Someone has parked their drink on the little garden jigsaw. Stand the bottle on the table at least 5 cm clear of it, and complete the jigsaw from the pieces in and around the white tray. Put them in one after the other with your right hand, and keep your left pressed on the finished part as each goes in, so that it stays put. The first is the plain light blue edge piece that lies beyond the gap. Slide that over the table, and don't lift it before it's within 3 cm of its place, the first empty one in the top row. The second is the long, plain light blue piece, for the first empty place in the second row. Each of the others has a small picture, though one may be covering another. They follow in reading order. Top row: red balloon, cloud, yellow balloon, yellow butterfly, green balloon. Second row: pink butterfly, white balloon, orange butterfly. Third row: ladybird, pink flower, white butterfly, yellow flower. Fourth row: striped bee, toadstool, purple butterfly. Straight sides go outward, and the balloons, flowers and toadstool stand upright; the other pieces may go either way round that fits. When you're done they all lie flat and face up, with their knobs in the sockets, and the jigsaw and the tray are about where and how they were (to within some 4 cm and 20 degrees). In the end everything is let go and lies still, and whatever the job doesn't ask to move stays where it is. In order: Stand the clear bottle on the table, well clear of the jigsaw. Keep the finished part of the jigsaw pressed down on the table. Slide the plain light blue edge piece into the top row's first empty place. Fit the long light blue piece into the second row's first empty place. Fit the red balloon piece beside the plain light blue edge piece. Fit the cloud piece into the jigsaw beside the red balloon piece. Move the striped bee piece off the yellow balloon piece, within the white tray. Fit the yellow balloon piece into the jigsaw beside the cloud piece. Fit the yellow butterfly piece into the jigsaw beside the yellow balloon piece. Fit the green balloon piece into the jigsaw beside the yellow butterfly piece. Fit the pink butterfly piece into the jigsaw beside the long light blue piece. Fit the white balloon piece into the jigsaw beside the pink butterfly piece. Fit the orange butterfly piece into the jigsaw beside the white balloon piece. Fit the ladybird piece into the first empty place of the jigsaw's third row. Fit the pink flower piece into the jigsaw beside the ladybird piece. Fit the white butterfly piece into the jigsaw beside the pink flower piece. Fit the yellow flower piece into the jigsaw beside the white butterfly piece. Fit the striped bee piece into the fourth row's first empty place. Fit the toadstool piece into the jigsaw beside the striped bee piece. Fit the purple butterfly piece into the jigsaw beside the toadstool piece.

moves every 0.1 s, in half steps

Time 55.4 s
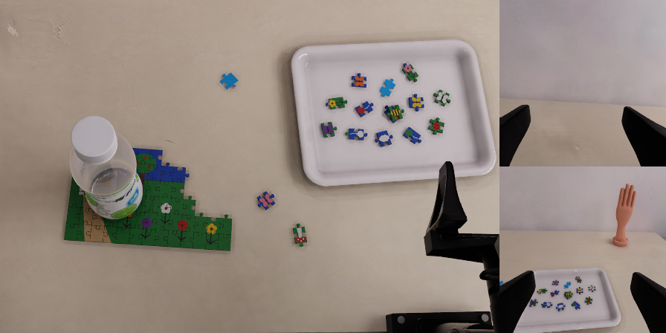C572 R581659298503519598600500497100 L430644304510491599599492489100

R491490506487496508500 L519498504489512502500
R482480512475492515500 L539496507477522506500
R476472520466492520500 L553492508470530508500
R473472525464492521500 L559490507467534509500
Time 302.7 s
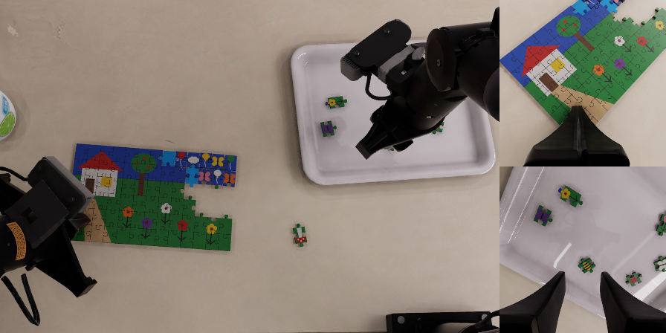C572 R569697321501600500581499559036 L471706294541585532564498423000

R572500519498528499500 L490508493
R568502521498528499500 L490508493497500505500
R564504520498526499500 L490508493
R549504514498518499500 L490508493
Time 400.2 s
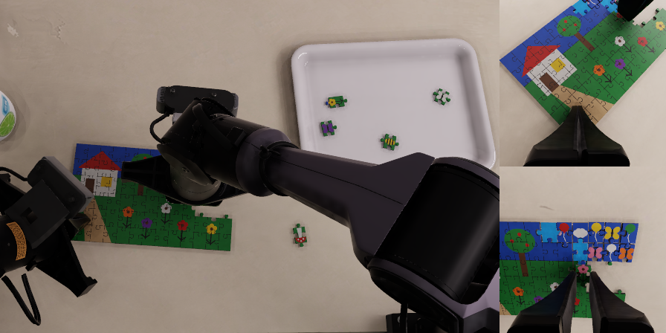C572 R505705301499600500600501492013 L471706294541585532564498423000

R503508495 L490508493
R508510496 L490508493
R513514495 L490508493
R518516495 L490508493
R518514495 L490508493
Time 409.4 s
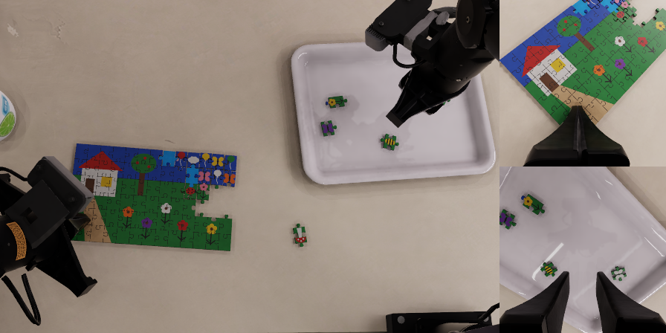C572 R577695332501600502571498570028 L471706294541585532564498423000

R566510524496476499500 L490508493
R555510519496480499500 L490508493
R542520512496478499500 L490508493
R531526507496476499500 L490508493
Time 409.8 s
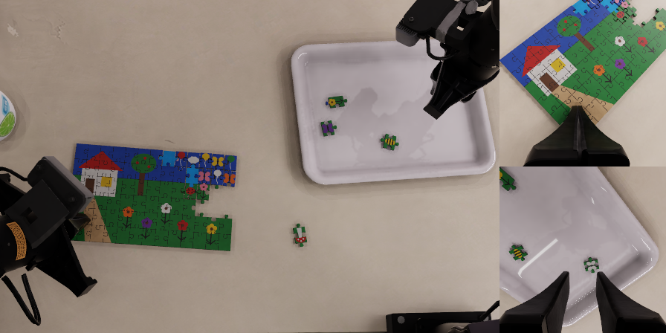C572 R586696335501600502563498578028 L471706294541585532564498423000

R527530507496476499500 L490508493
R521526508497480501500 L490508493
R513520506498486499500 L490508493
R507522505500488500500 L490508493
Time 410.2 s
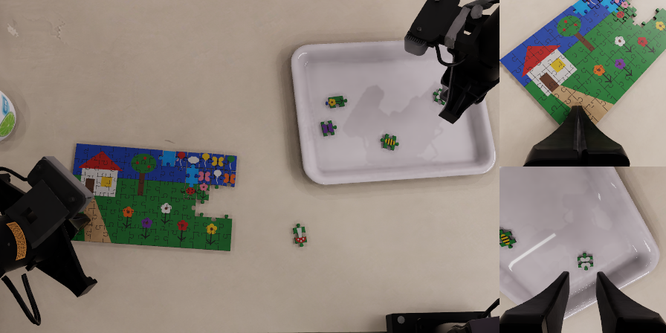C572 R589698336502600500554499584028 L471706294541585532564498423000

R502524504500488500500 L490508493
R501528503500486500500 L490508493
R502530501499486502500 L490508493
R501532498497486501500 L490508493
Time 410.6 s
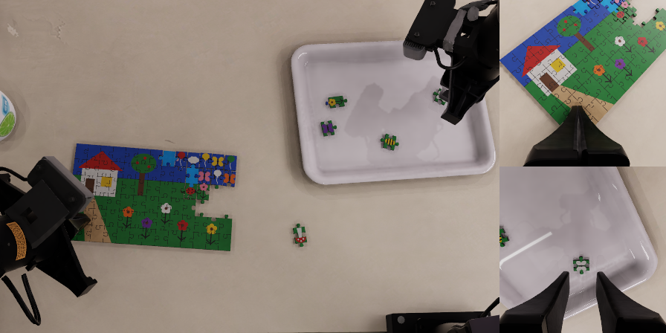C572 R590700337502600501548498588028 L471706294541585532564498423000

R501528496497490501500 L490508493
R499522494 L490508493
R499518494 L490508493
R498516492 L490508493
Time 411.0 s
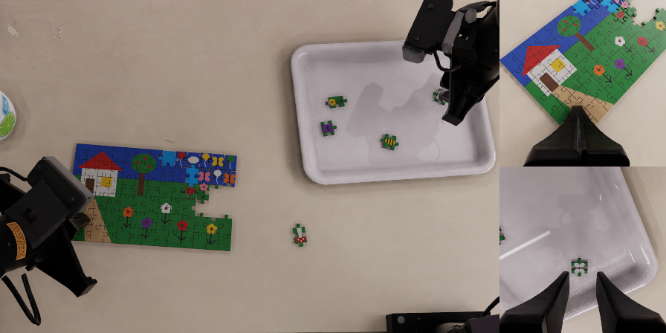C572 R590701337502600501546498589028 L471706294541585532564498423000

R498516492 L490508493
R498514492 L490508493
R499510494 L490508493
R499504497 L490508493
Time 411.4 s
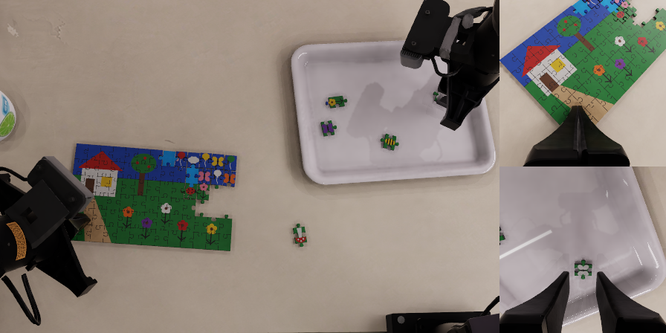C572 R590703336502600500545499589028 L471706294541585532564498423000

L490508493
L490508493
L490508493
L490508493
L490508493
R500508500 L490508493
R500514500 L490508493
R500514500 L490508493
R500516500 L490508493
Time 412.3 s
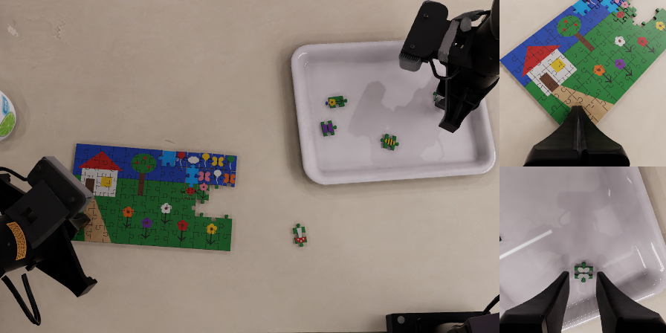C572 R590705336502600500545499589028 L471706294541585532564498423000

R499516502 L490508493
R499512502 L490508493
R500510500 L490508493
R500512500 L490508493
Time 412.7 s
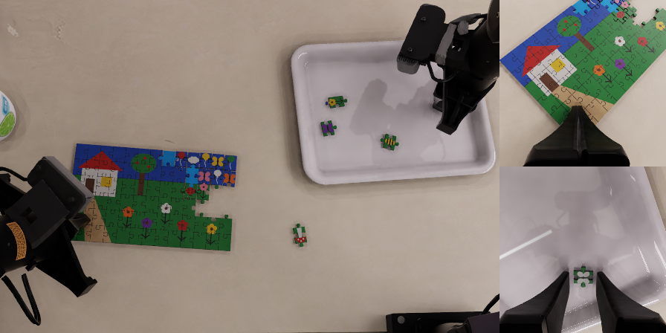C572 R590707336502600500545499589028 L471706294541585532564498423000

R500508500 L490508493
R500504500 L490508493
R500506500 L490508493
R500506500 L490508493
R500506500 L490508493
R500504500 L490508493
R500504500 L490508493
R500504500 L490508493
R500504500 L490508493
R500504500 L490508493
L490508493
L490508493
L490508493
R500504500500502500485 L490508493
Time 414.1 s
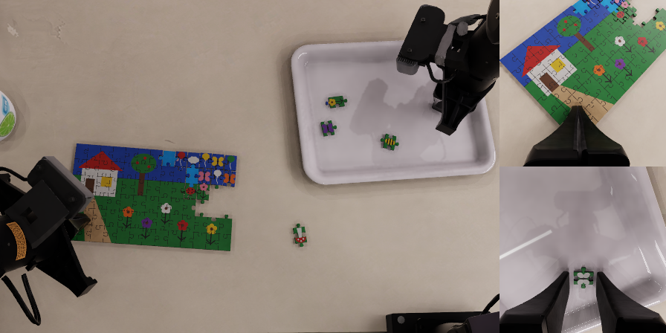C572 R590707336501600500545499589024 L471706294541585532564498423000

R500504500500502500485 L490508493
R499504502500502500492 L490508493
R501504503500502500494 L490508493
R501504503500502500494 L490508493
R501504503500502500495 L490508493
R499494502500500500504 L490508493
R499486502 L490508493
R499462502 L490508493
R499438502 L490508493
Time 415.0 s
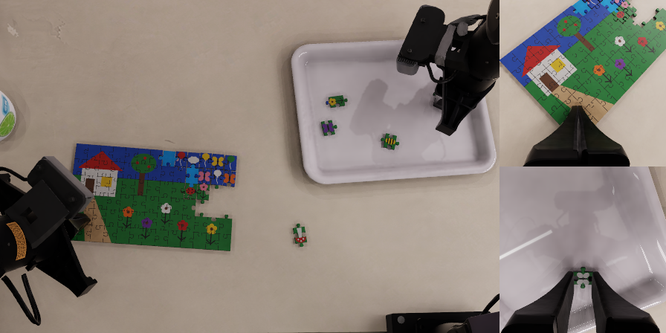C572 R590706336501600499545500589018 L471706294541585532564498423000

R501442503 L490508493
R501452506 L490508493
R501466506 L490508493
R501472506 L490508493
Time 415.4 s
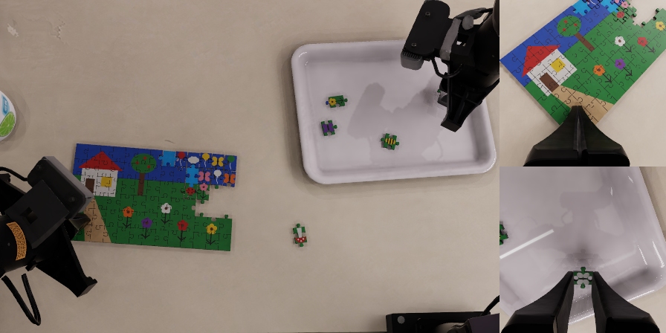C572 R590703336501600499545501589018 L471706294541585532564498423000

R500472507 L490508493
R500472507 L490508493497500505500
R501478506 L490508493
R501486503 L490508493
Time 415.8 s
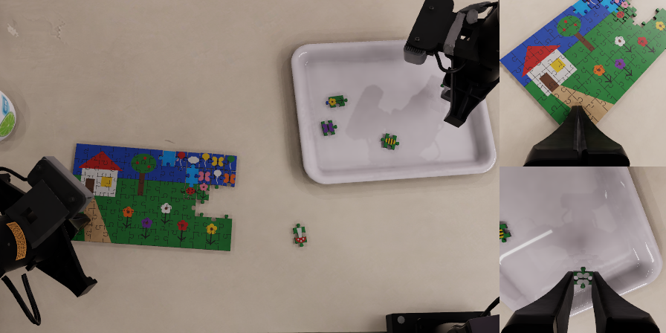C572 R590700336502600500545499589018 L471706294541585532564498423000

R499494502 L490508493
L490508493
L490508493
L490508493
L490508493
R483490493502496501500 L490508493
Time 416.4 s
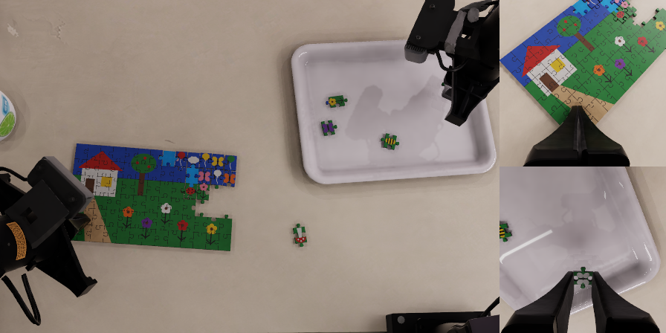C572 R590699337502600500545499589018 L471706294541585532564498423000

R466478486500492500500 L490508493
R442482475500490500500 L490508493
R424496462497490501500 L490508493
R417506455496492502500 L490508493
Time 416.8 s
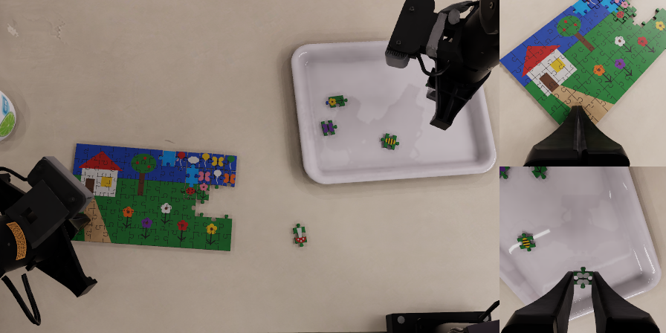C572 R581696334502600501540498592018 L471706294541585532564498423000

R441508469 L490508493
R440508471499496502500 L490508493
R433508470 L490508493
R420508464499494502500 L490508493
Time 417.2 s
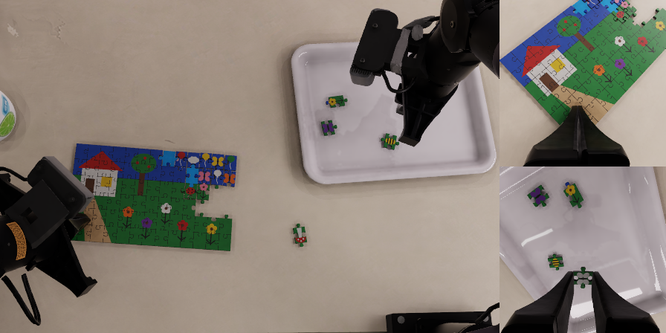C572 R571696329502600500537499593018 L471706294541585532564498423000

R439506472 L490508493
R437506471501496503500 L490508493497500505500
R432506468501496503500 L490508493
R420506461499496502500 L490508493497500505500
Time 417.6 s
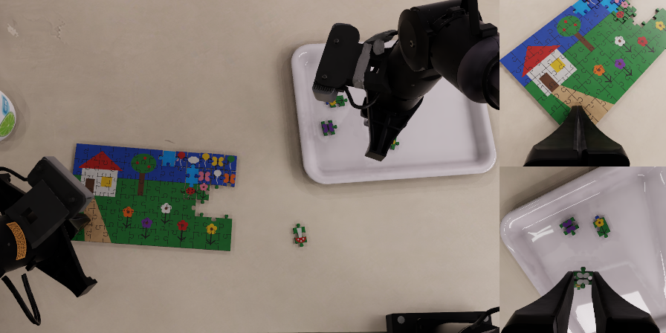C572 R560696325502600500533499594018 L471706294541585532564498423000

R438506469 L490508493
R440506471499498502500 L490508493
R433508466499496502500 L490508493
R422508461499494502500 L490508493
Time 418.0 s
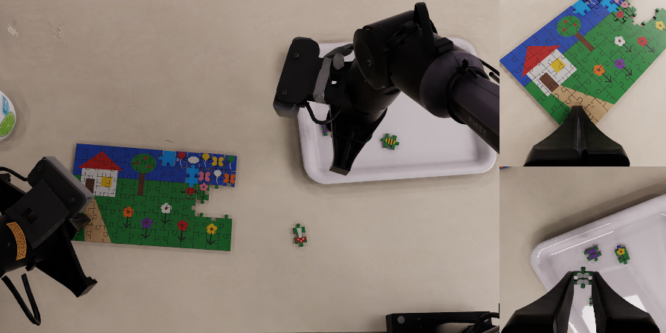C572 R549696320502600500530499595018 L471706294541585532564498423000

R440506468 L490508493
R441506469499496502500 L490508493
R434506469500496500500 L490508493
R422504465500494500500 L490508493
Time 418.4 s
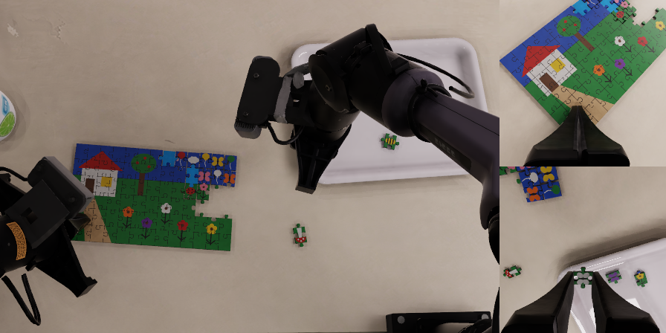C572 R539696315502600501526499596018 L471706294541585532564498423000

R439504472 L490508493
R441506473499496502500 L490508493497500505500
R434510469 L490508493
R423510464496496499500 L490508493
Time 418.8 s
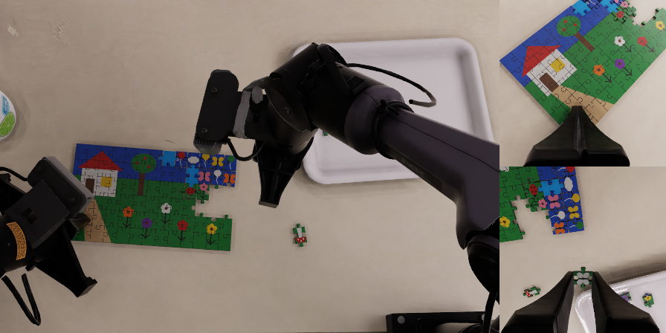C572 R528695312501600503523497597018 L471706294541585532564498423000

R441510469 L490508493497500505500
R443510470496496499500 L490508493
R437512468496496499500 L490508493
R429512465497494498500 L490508493497500505500
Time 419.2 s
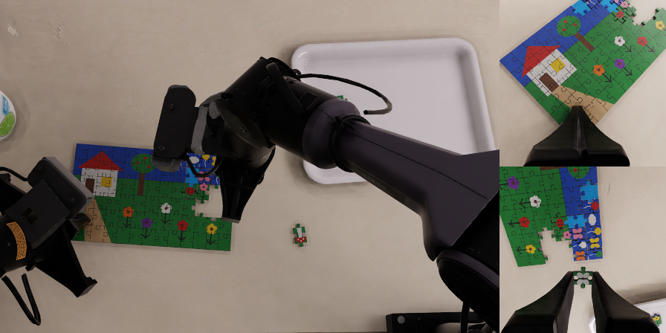C572 R517695308500600502520498598018 L471706294541585532564498423000

R446510470 L490508493495498504500
R458520473497496498500 L490508493495500504500
R466530479497496498500 L491508492
R471532482497494498500 L491508492497500505500
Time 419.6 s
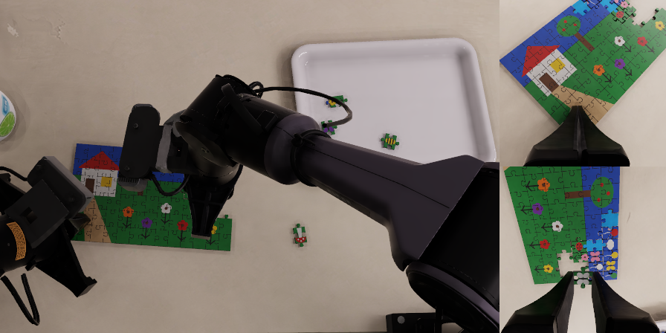C572 R510697304501600502516498599018 L471706294542585532564498423000

R484534489498494499500 L491508492497500505500
R495534497498494499500 L490508493497500505500
R500534500 L490508493497500505500
R504534498498494499500 L490508493
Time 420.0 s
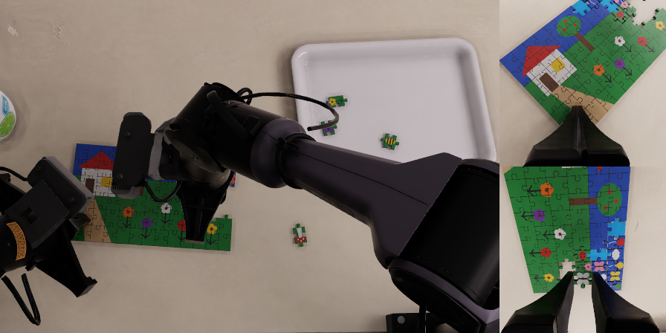C572 R508700303501600502514498599018 L471706294541585532564498423000

R507528497 L490508493497500505500
R511528498 L490508493
R514528497498496499500 L490508493
R517530500 L490508493
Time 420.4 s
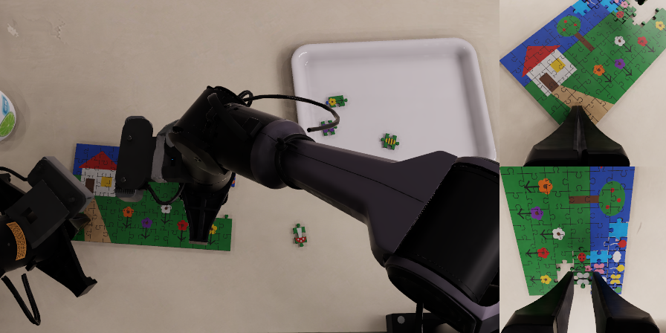C572 R509702304501600502511498599018 L471706294541585532564498423000

R514528500 L490508493
R511522498 L490508493
R509518497 L490508493
R508518496 L490508493497500505500
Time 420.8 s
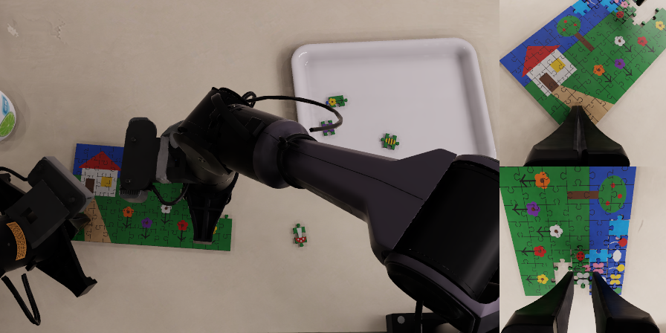C572 R510703304501600502510498599018 L471706294541585532564498423000

R508518496 L490508493
R507516497 L490508493
R507514497 L490508493
R504508498 L490508493497498505500
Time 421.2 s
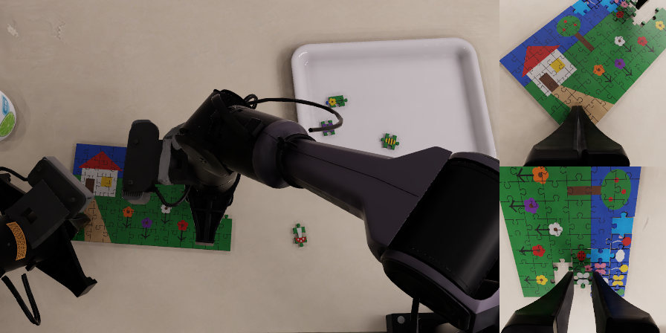C572 R510705303501600501511498599018 L471706294541585532564498423000

R501504498 L490508493
L490508493
L490508493
L490508493495500504500
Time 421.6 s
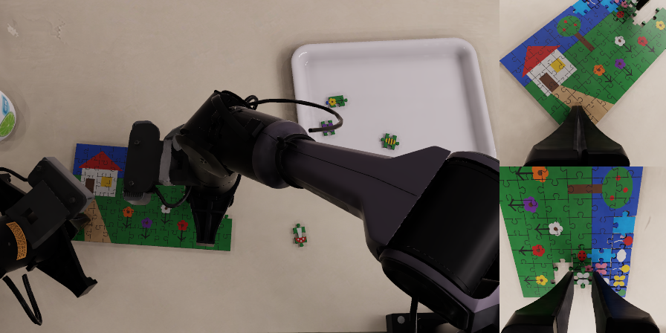C572 R511705303501600501511499599018 L471706294541585532564498423000

L490508493495500504500
L491508492
L491508492
L491508492
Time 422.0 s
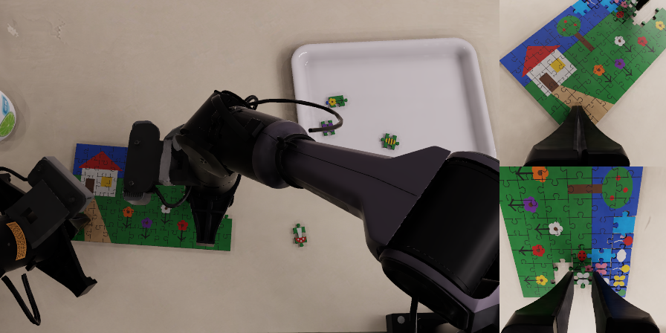C572 R511705303501600501511499599018 L471706294541585532564498423000

R506502499 L491508492
R511506498 L488508492497500505500
R514506497 L490508493497500505500
R514506500 L490508493
R514504500 L490508493
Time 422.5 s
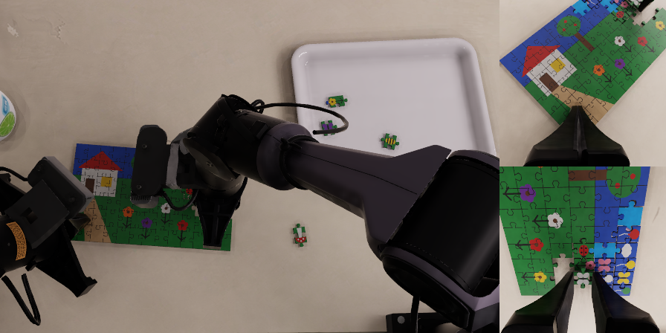C572 R513707303502600501511499599018 L471706294541585532564498423000

R509500501 L490508493
R504496501 L490508493
R503496502 L490508493
R503496502 L490508493497500505500
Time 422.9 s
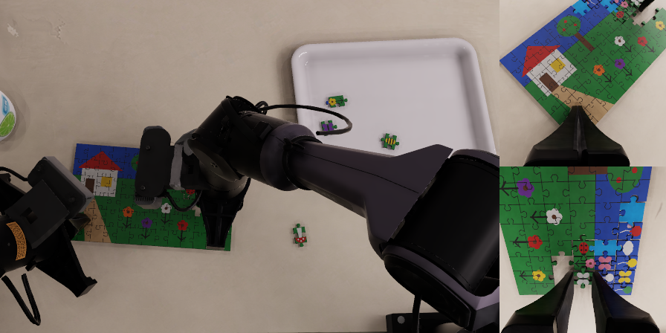C572 R514707303502600501510499599018 L471706294541585532564498423000

R502494501 L490508493
R502494501 L490508493
R502496501 L490508493497500505500
R502496501 L490508493
R499496502 L490508493
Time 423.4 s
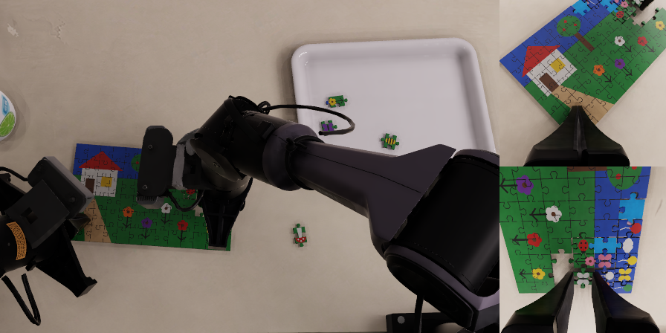C572 R514707303502600501511499599018 L471706294541585532564498423000

L490508493497498505500
L490508493497498505500
L490508493
L490508493495500504500
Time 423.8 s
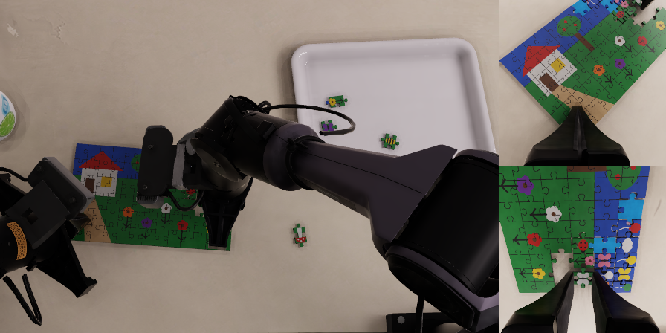C572 R514707303502600501511499599018 L471706294541585532564498423000

L490508493495500504500
R490494500 L491508492
R482492502 L491508492
R478490504 L491508492
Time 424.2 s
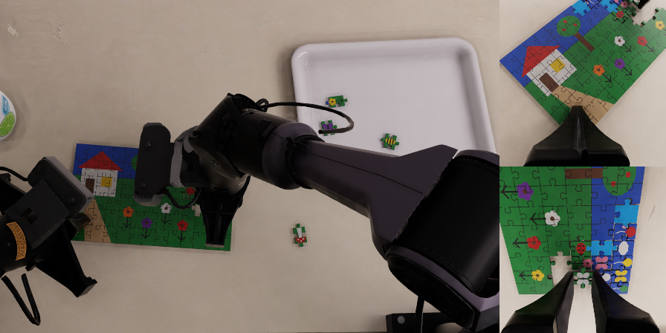C572 R513706304500600502511498599018 L471706294541585532564498423000

R480492501 L491508492497500505500
R491498496 L490508493
R496504495 L490508493497498505500
R502508494 L490508493
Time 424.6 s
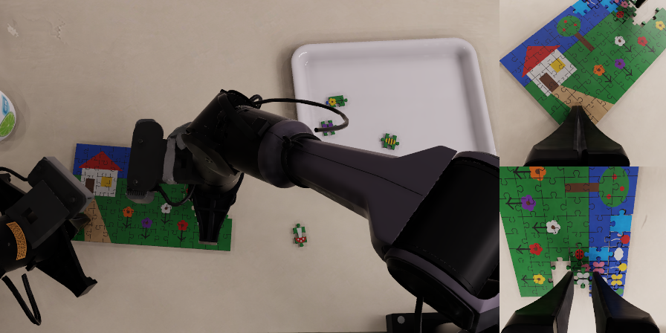C572 R511705304500600502510498599018 L471706294541585532564498423000

R506510495 L490508493495500504500
R512512494 L490508493495500504500
R517514493 L491508492
R516514494 L491508492
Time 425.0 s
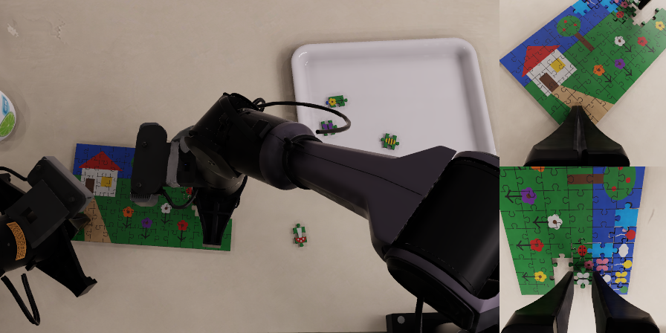C572 R513706303501600501511499599018 L471706294541585532564498423000

R509508497 L491508492497500505500
R506506499 L488508492497500505500
R503504499 L488508492497500505500
R503504499 L490508493497500505500
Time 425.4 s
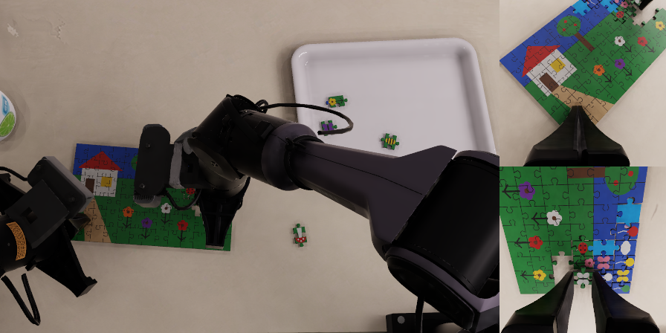C572 R513706303501600501511499599018 L471706294541585532564498423000

R503504499 L491508492
L490508493
L490508493
L490508493497498505500
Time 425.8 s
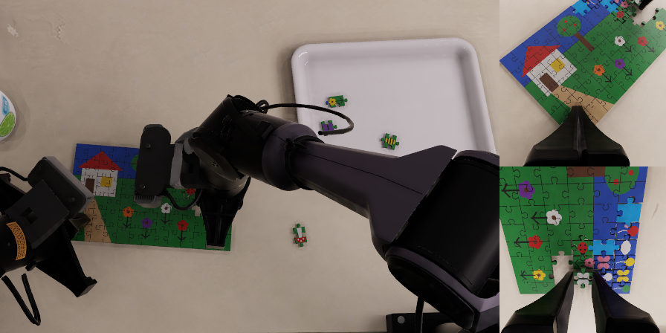C572 R513707303501600501511499599018 L471706294541585532564498423000

L490508493497500505500
L490508493
L491508492
L491508492
L490508493
R492496502 L490508493495498504500
R486492503 L490508493
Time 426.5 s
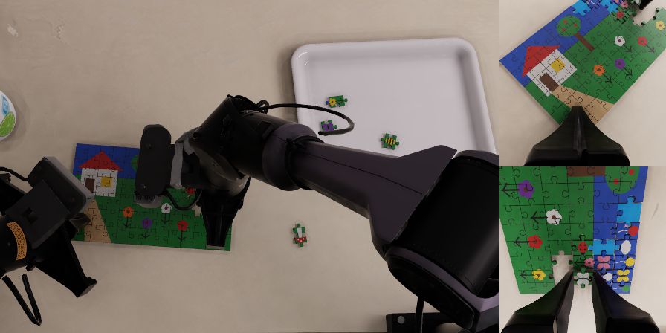C572 R513706303501600501511499599018 L471706294541585532564498423000

R482490502 L491508492
R484492501 L491508492
R490496498 L491508492
R498502496 L490508493
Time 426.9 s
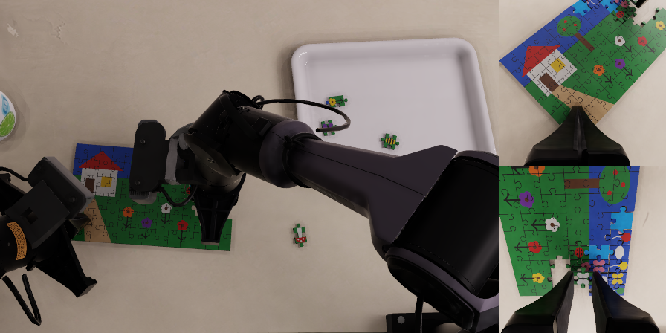C572 R512705304500600502510498599018 L471706294541585532564498423000

R503506495 L488508492497500505500
R508508496 L488508492497500505500
R513510495 L491508492
R513510495 L491508492495500504500
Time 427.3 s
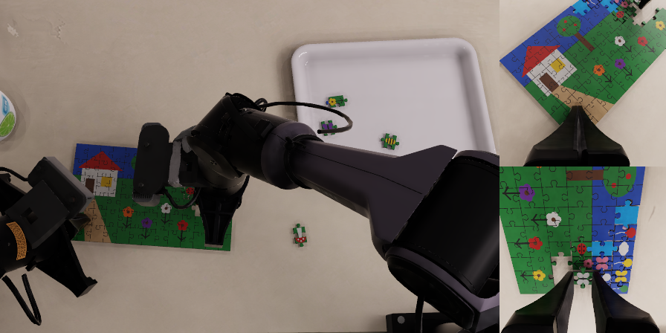C572 R513706303501600501511499599018 L471706294541585532564498423000

R507506497 L490508493
L490508493
L491508492
L491508492
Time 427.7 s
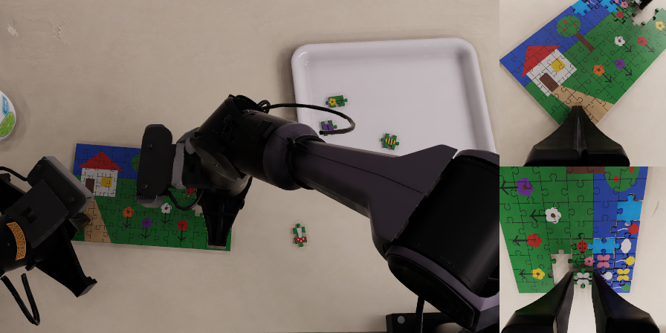C572 R514707303501600501511499599018 L471706294542585532564498423000

L490508493
L490508493
L490508493
L491508492497500505500
L491508492
L490508493
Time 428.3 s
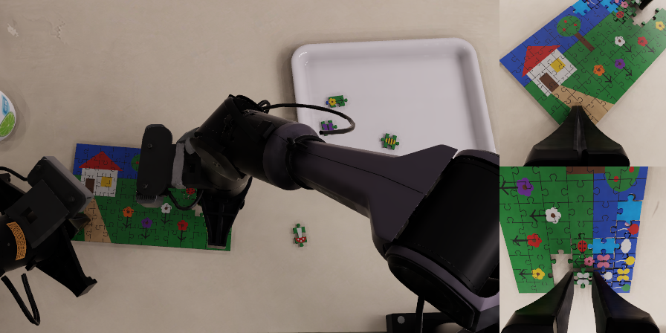C572 R514707303501600501511499599018 L471706294541585532564498423000

L490508493
L490508493
L490508493
R500500500500498500514 L490508493
R500500500500498500505 L490508493
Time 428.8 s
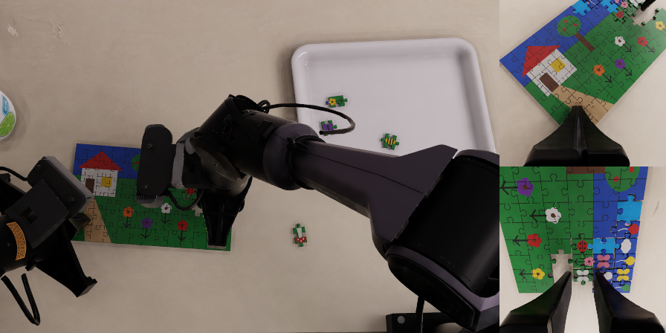C572 R514707303501600501511499599025 L471706294541585532564498423000

L491508492
L491508492
L490508493
L490508493
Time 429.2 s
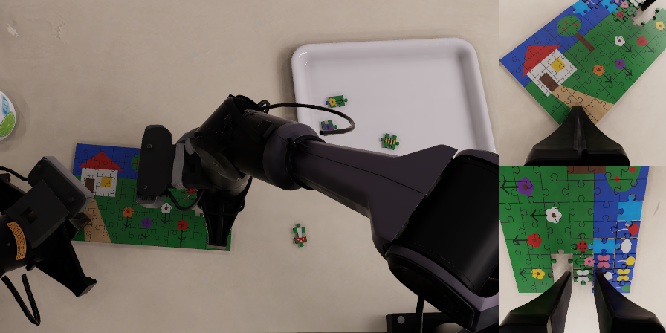C572 R514707303501600501510499599023 L471706294541585532564498423000

L490508493
R500484500 L491508492
R500468500 L491508492
R512446511500496500500 L490508493
R526430523500492500500 L490508493
R543444540500490500500 L490508493
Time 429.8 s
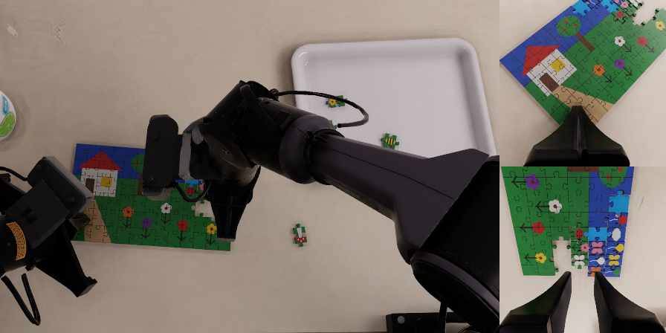C572 R516700305501600501508499600023 L471706294541585532564498423000

R558468550501490498500 L491508492
R561486552501490498500 L491508492
R566492553501490498500 L490508493
R571494552501488498500 L490508493
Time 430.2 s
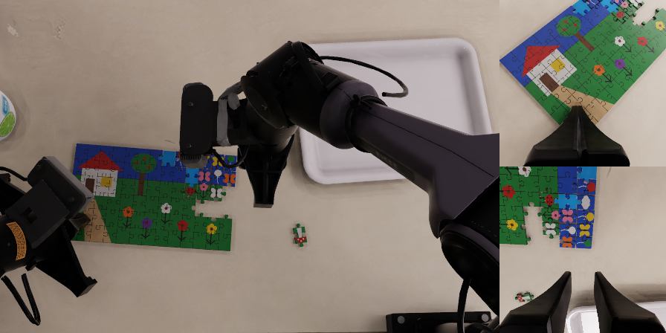C572 R526697314500600501503499600023 L471706294541585532564498423000

R572496550499488497500 L490508493
R572496550499488497500 L491508492
R571496552499488497500 L491508492
R571496552499488497500 L490508493
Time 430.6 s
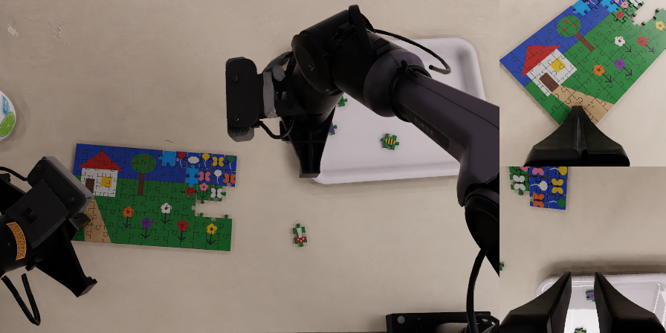C572 R537697322500600501498499600023 L471706294541585532564498423000

R570498553501488496500 L490508493
R567500551501490496500 L490508493
R559500545499490497500 L491508492
R547500535499492497500 L491508492
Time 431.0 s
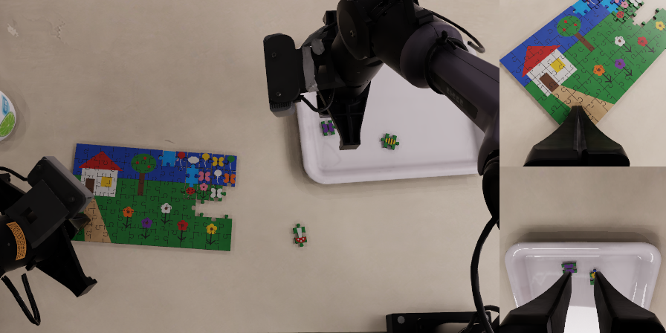C572 R548697330500600502493498600023 L471706294541585532564498423000

R535508527498492496500 L490508493
R528516522497492498500 L490508493
R525518517497492498500 L490508493
R520516516498492499500 L491508492
